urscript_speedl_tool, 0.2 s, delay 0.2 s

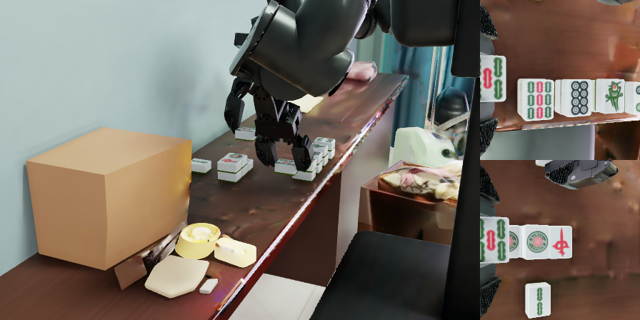R 16 392 1250, -18 88 -44, -93 -1 37, 45. L 101 430 1129, 19 88 43, 92 0 -39, 45. Camera 478, 0 35 94, 100 0 0

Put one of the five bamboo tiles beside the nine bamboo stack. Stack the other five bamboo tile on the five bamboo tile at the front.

speedl(in_tool([-0.003, -0.005, 0.003, 0.00, 0.00, 0.00]), a=5) # right
rq_move(151) # right
speedl(in_tool([-0.002, 0.008, 0.002, 0.00, 0.00, 0.00]), a=5) # left
rq_move(154) # left
